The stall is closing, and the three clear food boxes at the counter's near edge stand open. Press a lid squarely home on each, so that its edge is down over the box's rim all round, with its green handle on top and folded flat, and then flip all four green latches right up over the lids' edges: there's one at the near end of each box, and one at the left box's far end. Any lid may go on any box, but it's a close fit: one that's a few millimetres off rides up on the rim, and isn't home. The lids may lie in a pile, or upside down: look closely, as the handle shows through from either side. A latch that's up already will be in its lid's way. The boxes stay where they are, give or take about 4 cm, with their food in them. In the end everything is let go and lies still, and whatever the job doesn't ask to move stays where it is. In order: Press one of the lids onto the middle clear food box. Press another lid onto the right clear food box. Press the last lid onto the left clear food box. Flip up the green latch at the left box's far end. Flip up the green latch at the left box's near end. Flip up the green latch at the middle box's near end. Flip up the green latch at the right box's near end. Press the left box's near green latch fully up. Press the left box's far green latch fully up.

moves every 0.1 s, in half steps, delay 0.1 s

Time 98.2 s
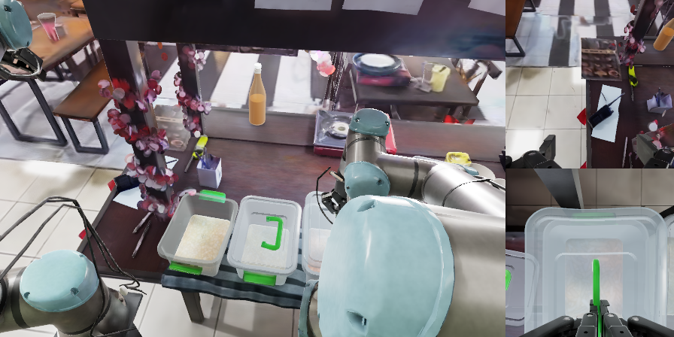C544 R561673382500600500401500512005 L371593425507588547599499487087

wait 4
R502520501
R503540503500498500495
R502550501
R502554501
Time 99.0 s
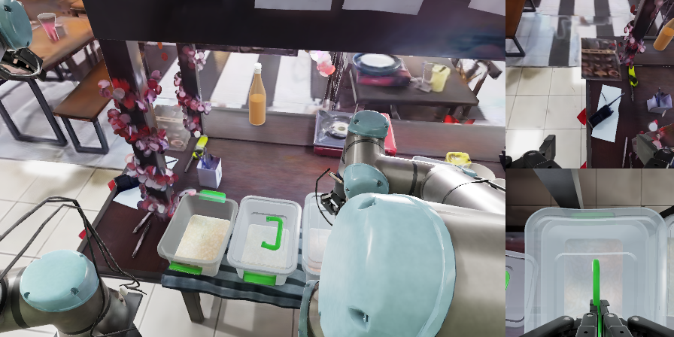C544 R561674382500600500401500512005 L371593425507588547599499487087

R502548499
R500542500
R500534500
R500528500
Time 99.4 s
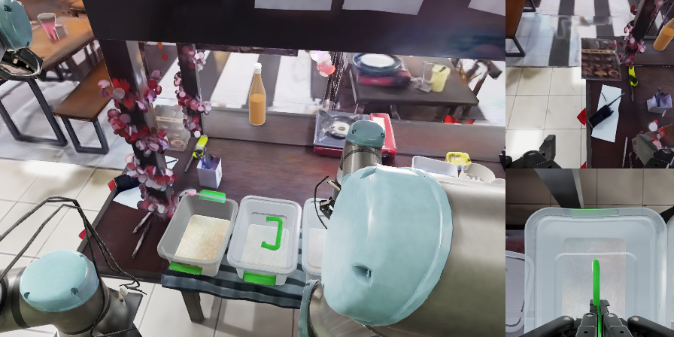C544 R561680382500600500401500512005 L371593425507588547599499487087

R500522500
R500518500
R500516500
R500514500
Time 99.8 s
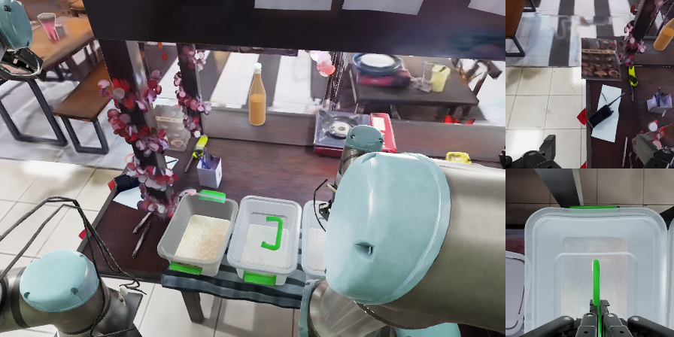C544 R561683382500600500401500512005 L371593425507588547599499487087

R500510500
R500506500
hold
hold
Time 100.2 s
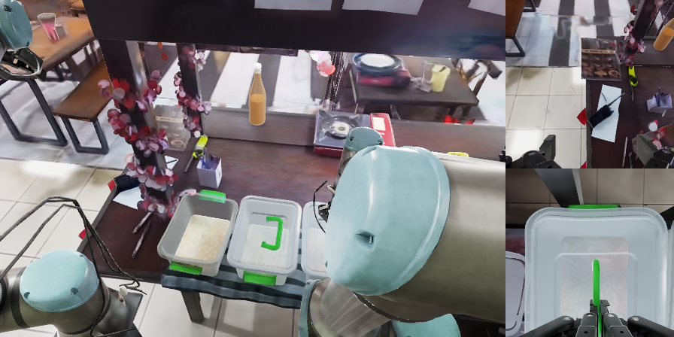C544 R561684382500600500401500511005 L371593425507588547599499487087

hold
R502502499500500500514
R502502499500500500511
R502500499500500500511
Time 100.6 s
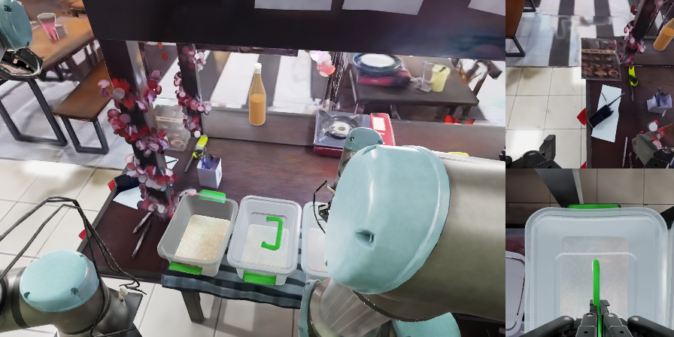C544 R561685382500600500401500511005 L371593425507588547599499487087

R500500500500500500511
R500500500500500500508
hold
hold
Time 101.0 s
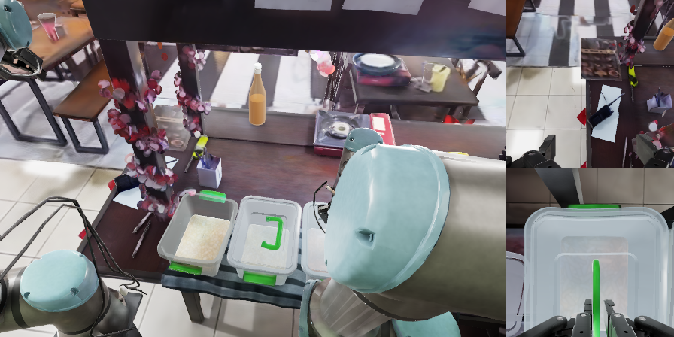C544 R561685382500600500401500511016 L371593425507588547599499487087

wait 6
R518496497
R534492495
R548498493
R558506491
R558516491
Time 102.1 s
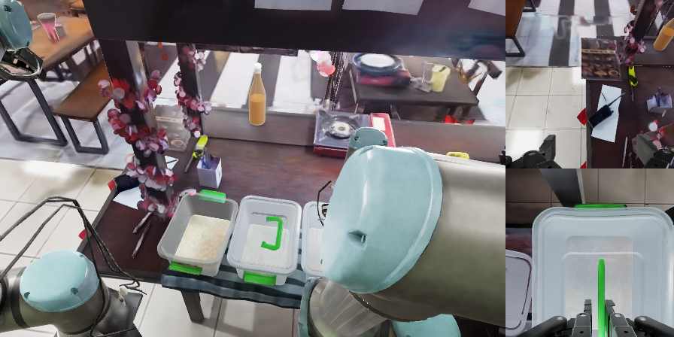C544 R564684382500600500401500511016 L371593425507588547599499487087

R556524491
R546530494
R538534494
R524532496
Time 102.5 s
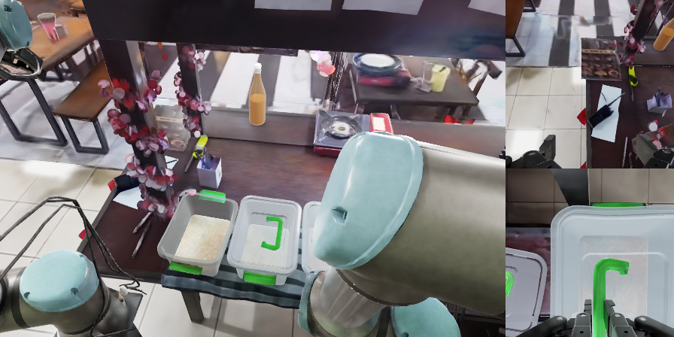C544 R571686381500600500401500511016 L371593425507588547599499487087

R515530496
R508524498
R503520497
R501514498
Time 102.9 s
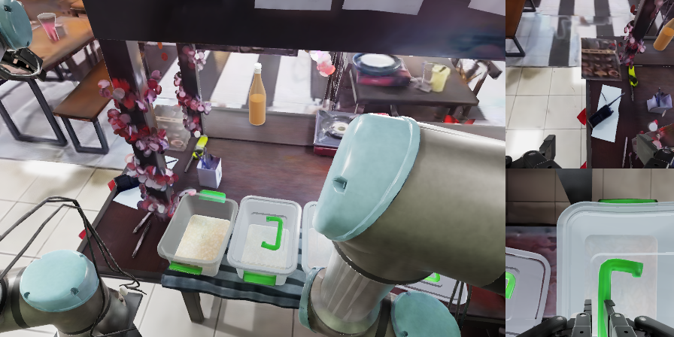C544 R573690381500600500401500511016 L371593425507588547599499487087

R499510498
R499506498
R499504498
hold
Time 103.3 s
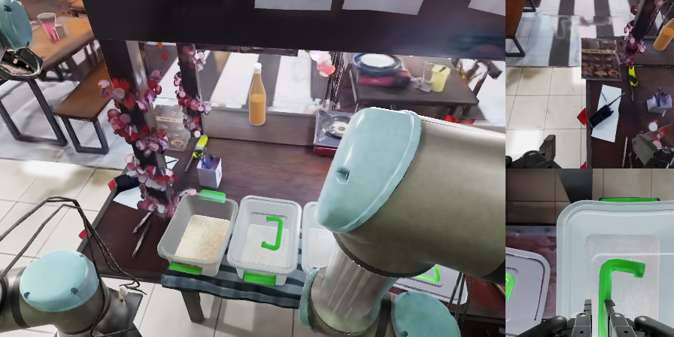C544 R573691381500600500401500511016 L371593425507588547599499487087

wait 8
R499478498
R499454498
R520442505498518501500
R543434513500534500500
R568452521500554500500
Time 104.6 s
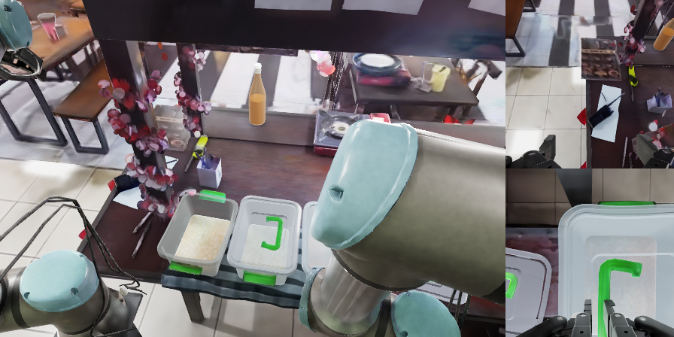C544 R573687381500600500401500513016 L371593425507588547599499487087

R586472527500570500500
R598488532500580500518
R604500532500586500518
R608506533500588500518
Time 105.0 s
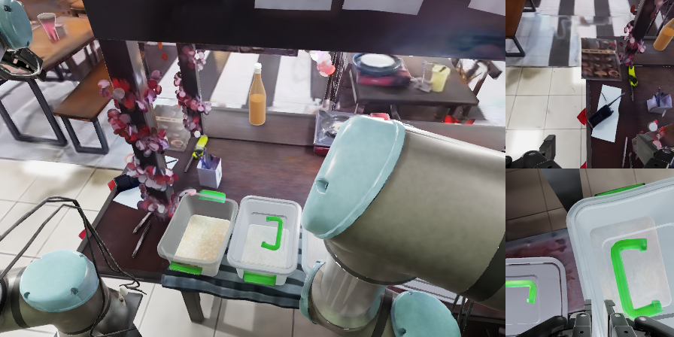C544 R583683384500600500408500539016 L371593425507588547599499487087

R611508535500590500518
R613510534500590500510
R613510536500590500500
R613510536500590500500
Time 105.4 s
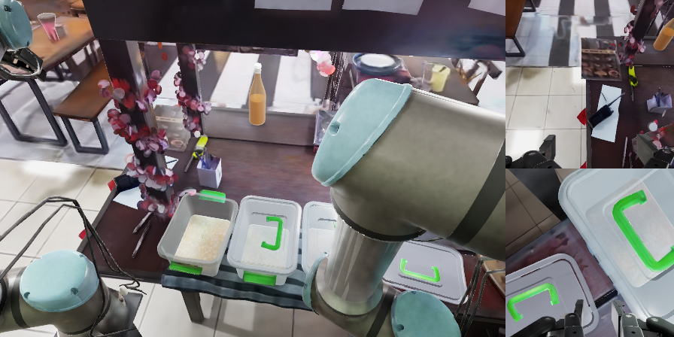C544 R596684388500600499428500570034 L371593425507588547599499487087

R611512537500590500500
R611512535500592500500
R611512535500592500500
R611512535502592499500
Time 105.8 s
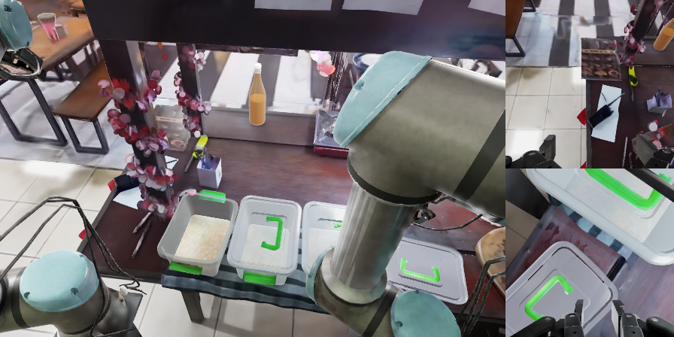C544 R609685392500600499459501591034 L371593425507588547599499487087

R611512535502592499500
R611510535502590499500
R609510535500588500500
R597510530500578500500
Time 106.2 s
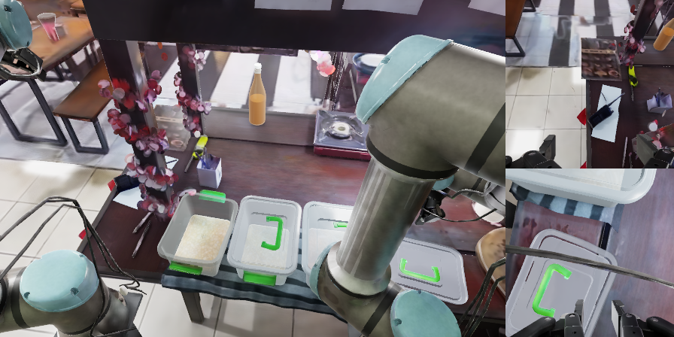C544 R622686397500600500496500600034 L371593425507588547599499487087

R586508527500568500500
R561506519500548500500
R539504513500530500500
R522502506500516500500
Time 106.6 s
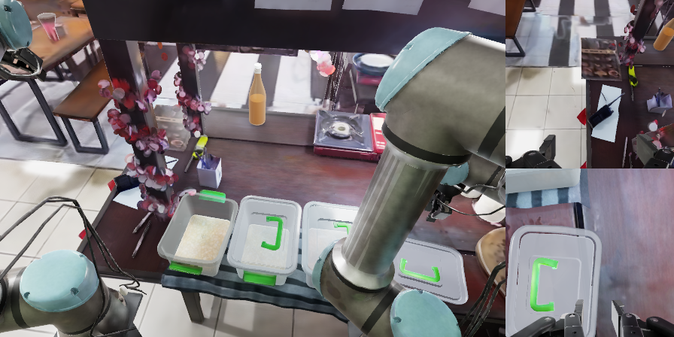C544 R632687400500600500525500597034 L371593425507588547599499487087

R511502503500508500500
R506500500
hold
hold
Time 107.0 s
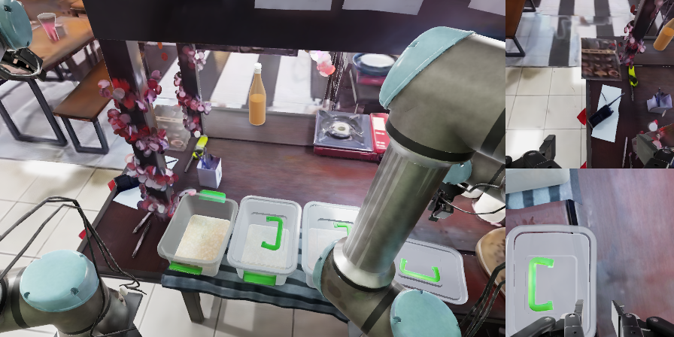C544 R634688400500600500530500595034 L371593425507588547599499487087

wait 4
R498524501
R501546502
R501582502
R500608500
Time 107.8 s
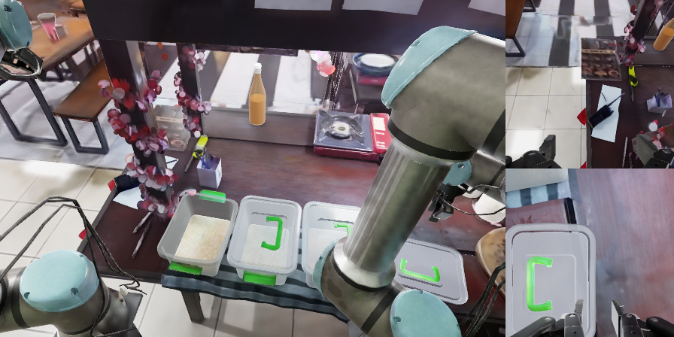C544 R635690401500600500530500595034 L371593425507588547599499487087

R500626500
R500634500
R500624500
R499612498
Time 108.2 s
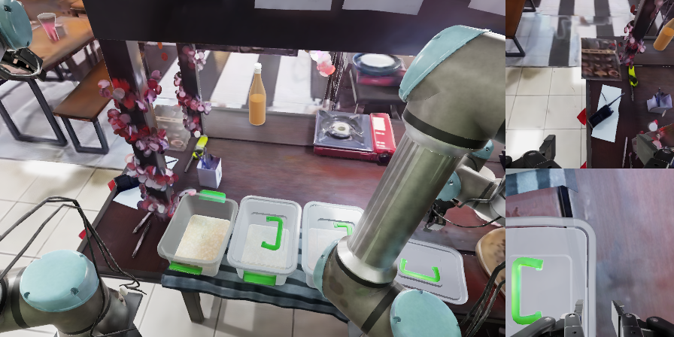C544 R635704401500600500530500595034 L371593425507588547599499487087

R498590499
R498572499
R498552499
R498538499
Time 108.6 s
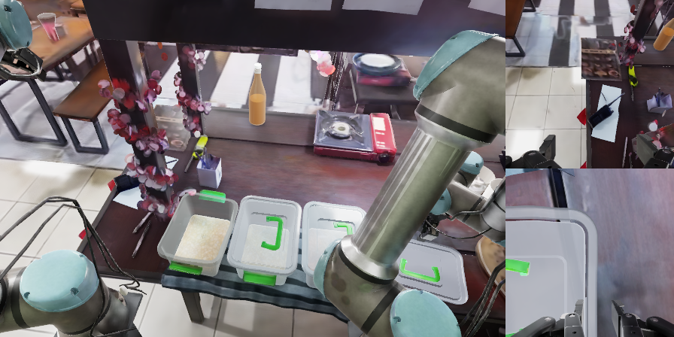C544 R635715401500600500530500595034 L371593425507588547599499487087

R498526499
R498516499
R498510499
R498504499
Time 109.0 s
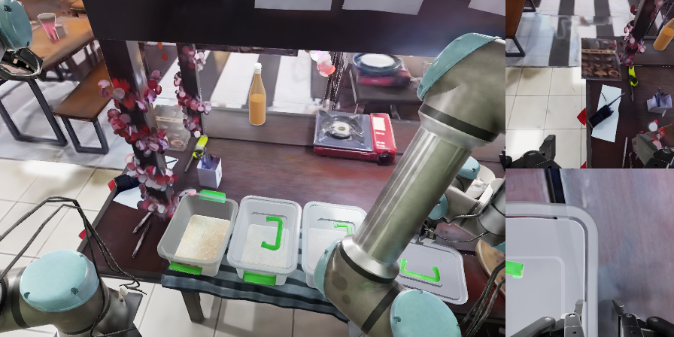C544 R635719401500600500530500595034 L371593425507588547599499487087

hold
hold
hold
R498502499500502500466
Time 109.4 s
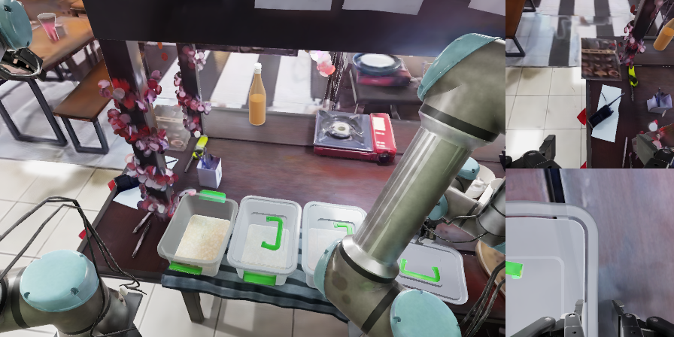C544 R635719401500600500530500595034 L371593425507588547599499487087

R498502499500502500466
R500500500500502500466
R500500500
R498496499501500502472
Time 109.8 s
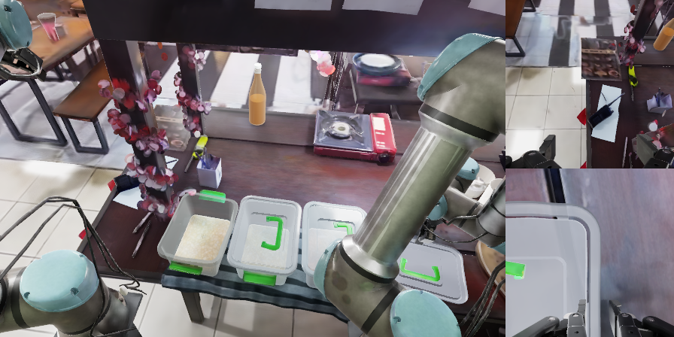C544 R635719401500600500530500595019 L371593425507588547599499487087

R500500500500500500490
R500500500
hold
hold
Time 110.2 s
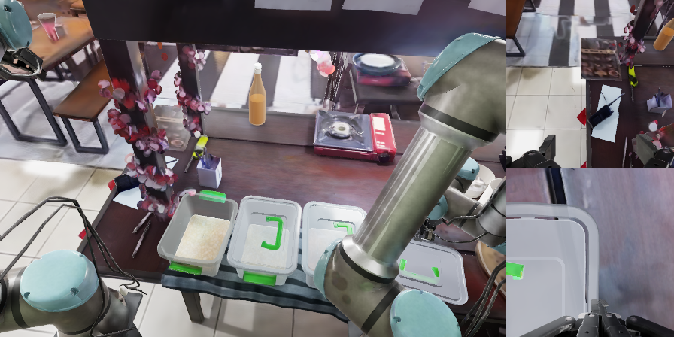C544 R635719400500600500530500595002 L371593425507588547599499487087

R500476500 L506504476492498500500
R500452500 L512510453484498502500
R500412500 L524516413470496504500
R502376501 L534520379460494504500
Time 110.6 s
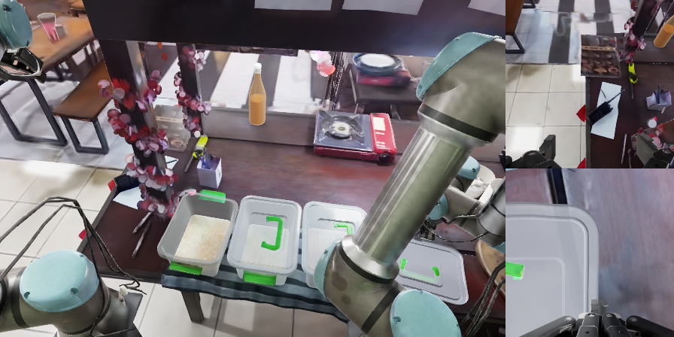C544 R634717400500600500530500595002 L371594423507589545599499488087

R503348503 L543526352450492505500
R505328503 L549528334444490507500
R499318502502498501498 L564532330444488507500
R494312502505496503498 L577532330446488506500
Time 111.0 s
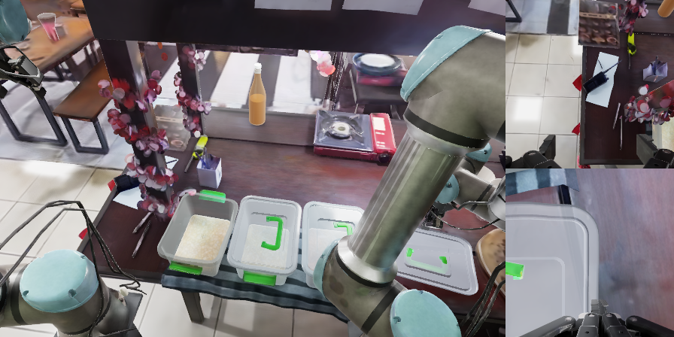C544 R634701400500600500530500595002 L376597407504596527600498491087

R471320499516484514498 L600534347454488506500
R452326498527474522498 L619534363462488504500
R431340496537464531498 L638536389472486503500
R416350495543458538498 L652538412480486503500
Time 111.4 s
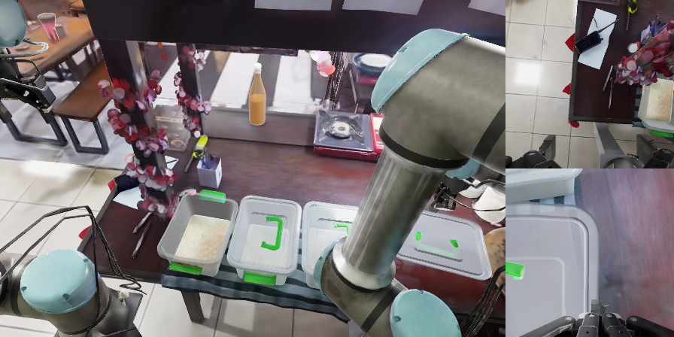C544 R631680400494600505525497597002 L388601388502600507600499497087

R407358494549454543498 L664538432488486503500
R403362493551452544498 L671536444494486502500
R401364493554450546498 L675536451496486501500
R401364493554450546498 L678536455498486501500
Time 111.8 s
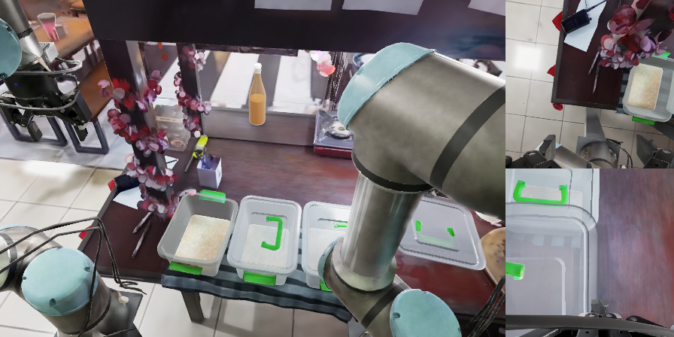C544 R620663399474595520509482598002 L408605379500600501600500503087

R401368493554450548498 L681536458500488500500
R403372493554450548498 L683536457499488498500
R403382493554452548498 L685540463502488491500
R405392492556452547498 L684544470502488485500
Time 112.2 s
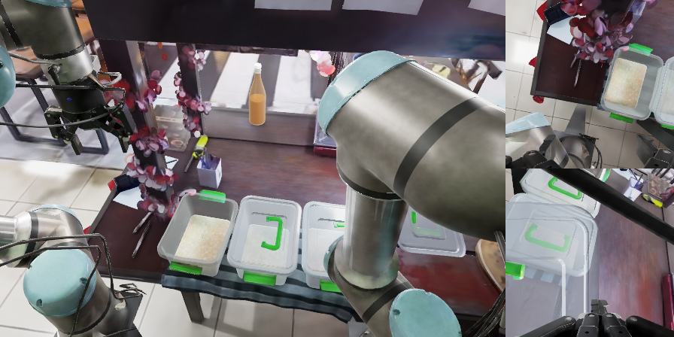C544 R608648398450581531494461592002 L430610375501600500600499508087

R407408492556452547498 L685552480503488472500
R409422491556452545498 L685560488504490462500
R411438491554452546498 L682568501508492446500
R413448490554450546498 L679574512510494435500
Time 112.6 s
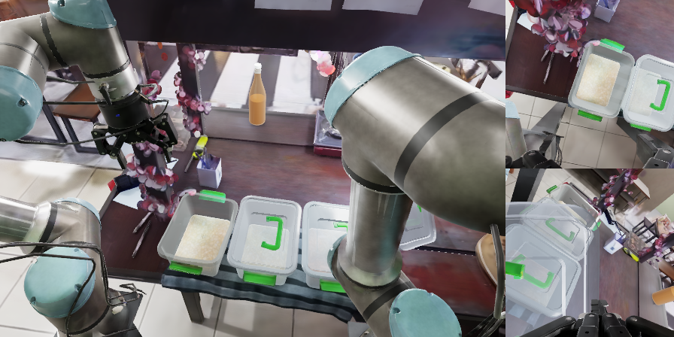C544 R596637397429561535486439578002 L452615373511599502599489513087

R413456490554450548498 L677580519513494424500
R413462490554450548498 L674580524514494420500
R413464490552450548498 L671582527515494415500
R414466488552450548498 L669582529514496413500
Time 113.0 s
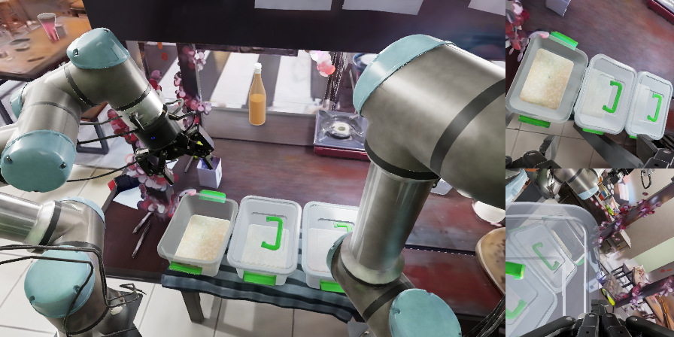C544 R585632395412538528485421559002 L474625375539592508591460514087

R414468488552450548498 L663580529515496415500
R435476490541462537498 L624562523511498433500
R435476490541462537498 L620560522512498435500
R457482493528474526498 L591548517509498448500
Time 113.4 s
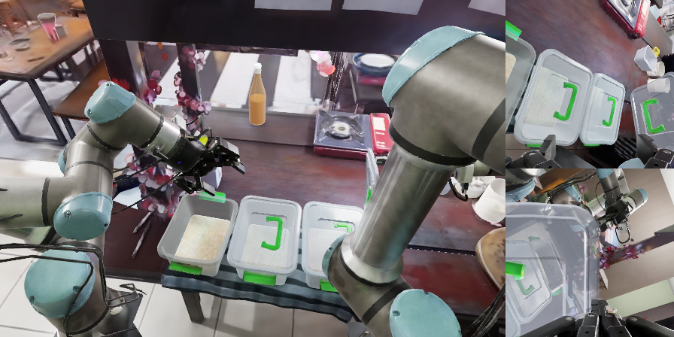C544 R575628394402515515492408539002 L494634378566574513573433512087

R450480491532470529498 L593548517509498448500
R463484493525478522498 L576542513507498457500
R452482492530470527498 L587544514509496454500
R463486493524478520498 L574540513508498459500
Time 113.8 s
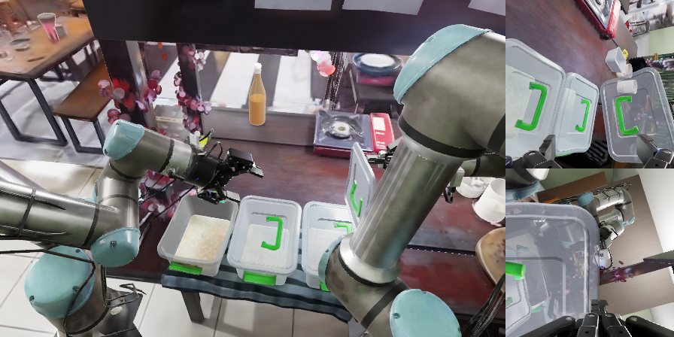C544 R569626393400503505499404527002 L506639381580557517556418510087

R454484491529472525498 L587544514508496452500
R465488495522478519498 L570538513508498459500
R457484493528472526498 L589548516507498450500
R455484493528472526498 L589548516509498450500
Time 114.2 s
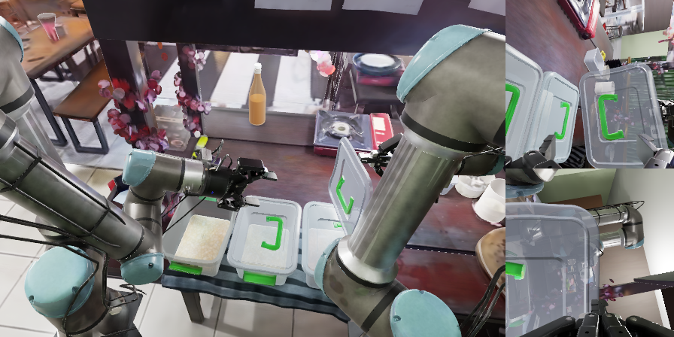C544 R564625392400493494506402516002 L516644383589541519540409507087

R452484492530472527498 L593550517509498448500
R465488493522478521498 L570540513506498461500
R476490496516486512498 L544528509503498474500
R487494497508492508498 L522518505502498485500
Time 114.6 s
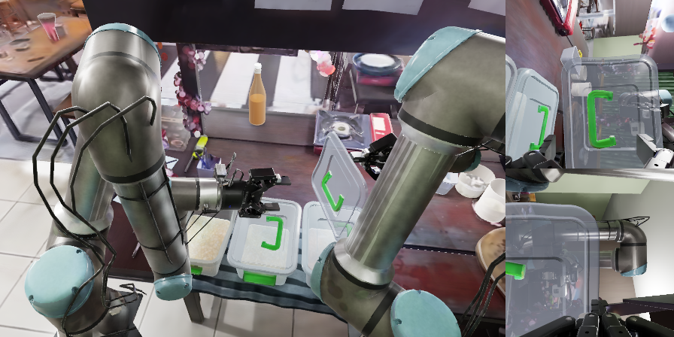C544 R559623391403484482515401507002 L526649385595522521522402504087

R494496500505496503498 L511510501502500493500
L504504501
hold
hold
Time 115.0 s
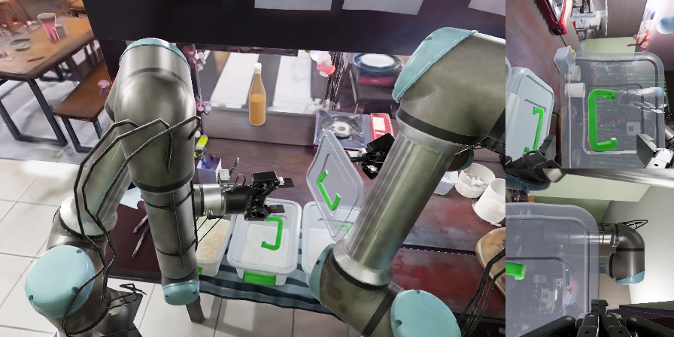C544 R557623391404482479517402504002 L528651385596518522517402504087

hold
hold
hold
hold
L522504505499500502460
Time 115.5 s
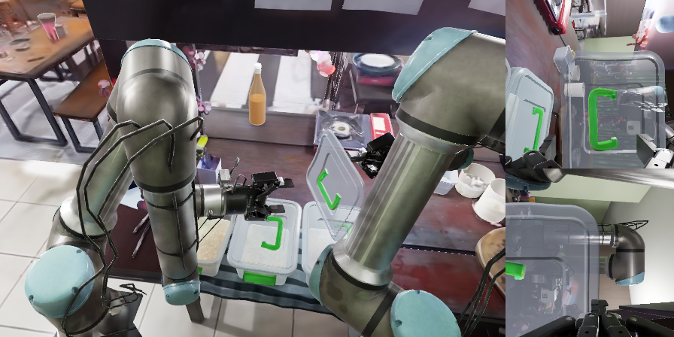C544 R557623391404482479517402504002 L529651385596517522517401503087

L545506507497500505460
L576510513498500507460
L600514519496500509490
L603516520498500507461
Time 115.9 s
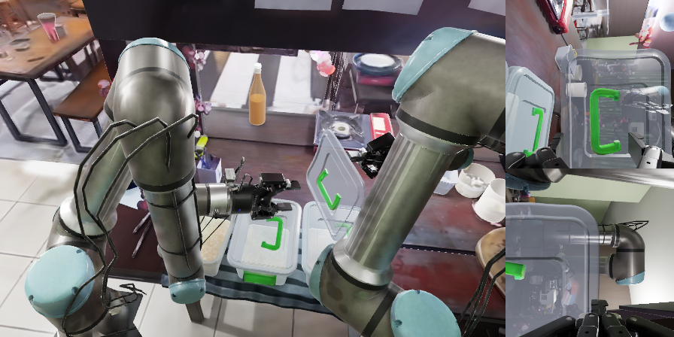C544 R557623391404482479517402504002 L533652386596519521519402504066

L600516519497500505475
L583514515499500502487
L568516513499500502487
L550512509
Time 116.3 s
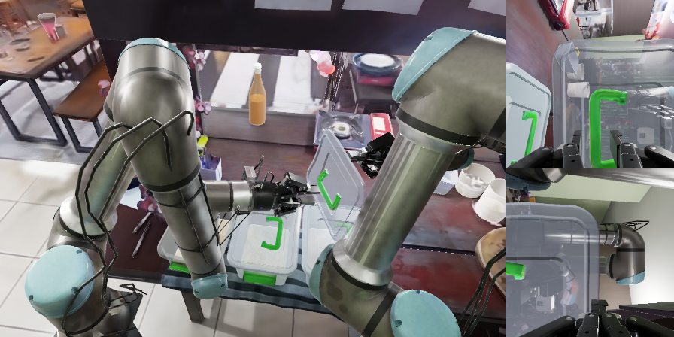C544 R558623391404483479517402504002 L545654388595522521521402505034

L537510507
L524508504
L515506502
L509504502
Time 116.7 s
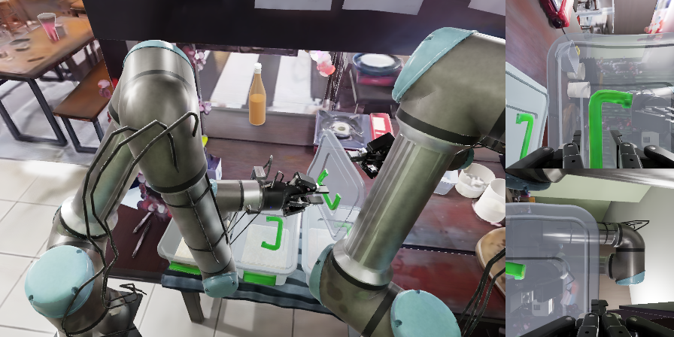C544 R557623391404482479517402504002 L550655389595522521522402505034

L504504501
hold
hold
hold
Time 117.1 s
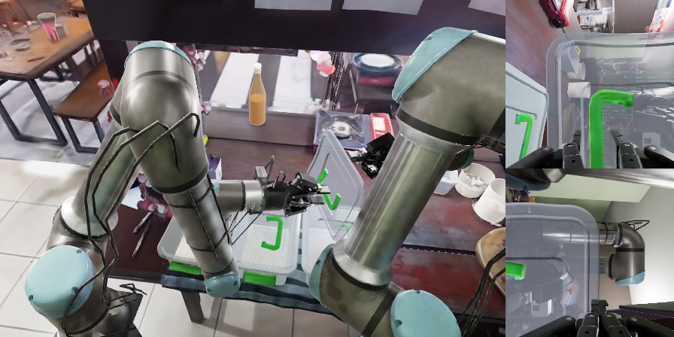C544 R557623391404482479517402504002 L550655389595522521522403505034

hold
hold
L500498500500500500466
L500498500500500500466
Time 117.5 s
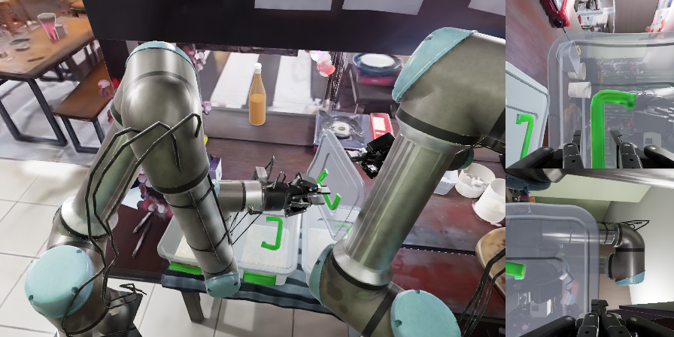C544 R557623391404482479517402504002 L551655389595523521522403505034

L500498500500500500466
hold
L500498500500500500480
L499500498500500500486
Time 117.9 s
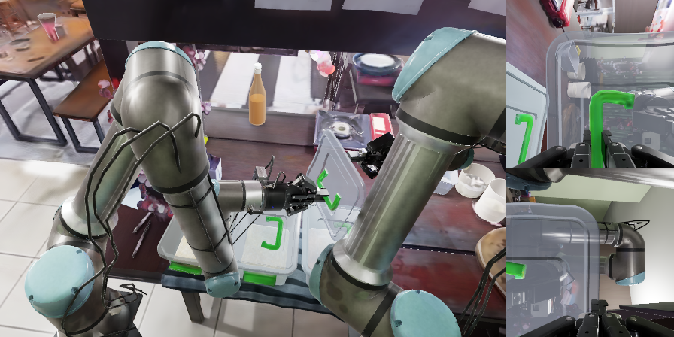C544 R557623391404483479517402504002 L551655389595522521522403505014

L499500498500500500486
L499500498500500500486
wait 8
R500500500500500500532
R500500500500500500532
R500500500500500500532
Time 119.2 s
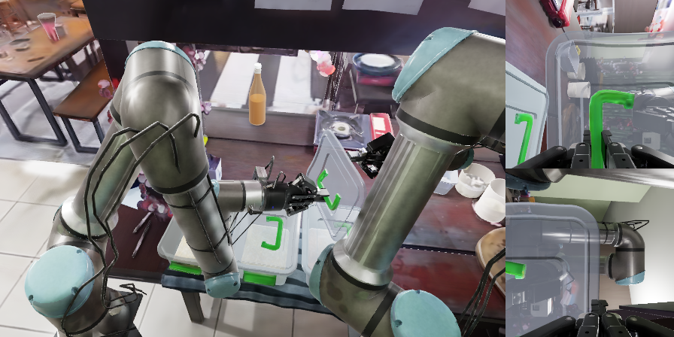C544 R557623391404482479517402504002 L551655389595522521522403505014

R500500500500500500532
R500500500500500500524
R500500500500500500509
hold
